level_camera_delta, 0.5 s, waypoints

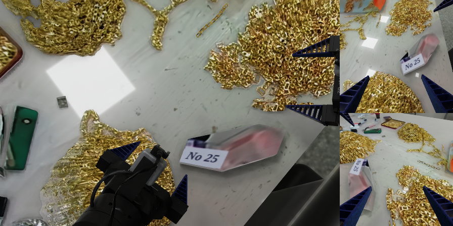R 240 850 261, -86 49 15, 17 -1 98, 103. L -17 830 100, 42 64 64, 82 4 -57, 103. Camera 973, 0 97 22, 100 0 0

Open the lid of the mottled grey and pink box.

R537548406499472496500 L589535515483544511500
